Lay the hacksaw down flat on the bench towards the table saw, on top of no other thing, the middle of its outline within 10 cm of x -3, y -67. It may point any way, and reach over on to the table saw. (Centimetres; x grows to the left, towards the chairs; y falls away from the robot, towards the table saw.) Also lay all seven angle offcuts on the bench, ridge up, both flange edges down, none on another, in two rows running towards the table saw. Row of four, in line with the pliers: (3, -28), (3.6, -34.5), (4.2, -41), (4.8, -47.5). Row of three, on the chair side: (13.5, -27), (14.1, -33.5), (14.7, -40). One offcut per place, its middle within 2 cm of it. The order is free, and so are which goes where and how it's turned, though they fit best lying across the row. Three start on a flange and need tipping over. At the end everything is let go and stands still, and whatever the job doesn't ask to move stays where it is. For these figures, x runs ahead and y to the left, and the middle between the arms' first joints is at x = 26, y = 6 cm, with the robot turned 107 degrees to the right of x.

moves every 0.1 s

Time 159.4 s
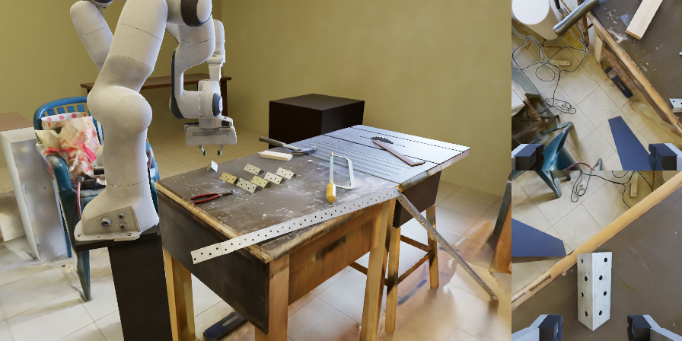C521 R455611592500600500600500508047e444475515 L455556663501600500505500400077e356459613

hold
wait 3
R498504511
R497508521
R497519523
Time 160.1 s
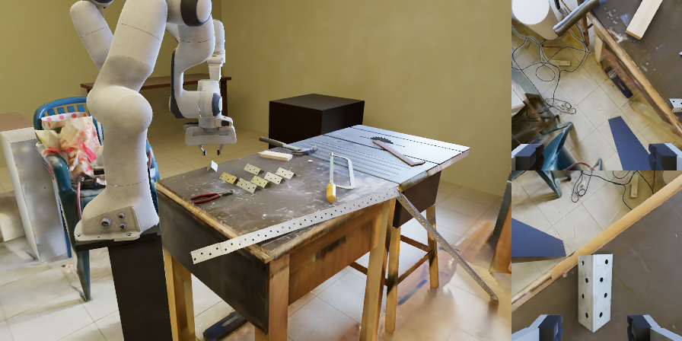C521 R455611594500600500600500509047e443476516 L455556663501600500505500400077e356459613

R497531523
R499541518
R500548514
R502541511
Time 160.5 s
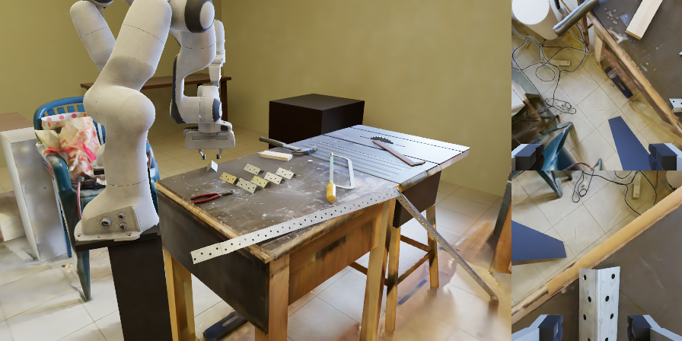C521 R454616596500600500600500509047e444479520 L455556663501600500505500400077e356459613

R503532510
R503521510
R503513510
R502509510
